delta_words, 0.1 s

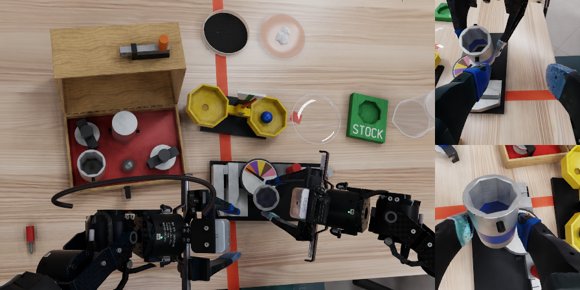R 242 785 85, -76 62 19, 12 -15 98, 40. L 181 746 28, 92 38 5, 3 6 -100, 55. Camera 873, 20 96 21, 98 -20 0

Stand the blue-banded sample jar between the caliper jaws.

R left 4 near 15 tipnear 1 ccw 3 close 40 L open 1
